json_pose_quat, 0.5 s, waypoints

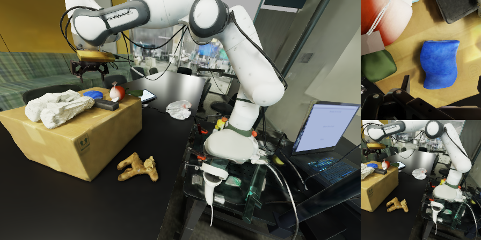R 793 84 361, 20 -10 -98, 43 90 -1, 90. Camera 199 564 576, 16 -84 -52, -95 -27 15
{"arm": {"position": [0.793, 0.084, 0.361], "rotation": [0.108, 0.216, 0.970, -0.030], "gripper": 0.090}}

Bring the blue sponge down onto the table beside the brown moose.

{"arm": {"position": [0.818, 0.077, 0.272], "rotation": [0.103, 0.180, 0.978, -0.002]}}
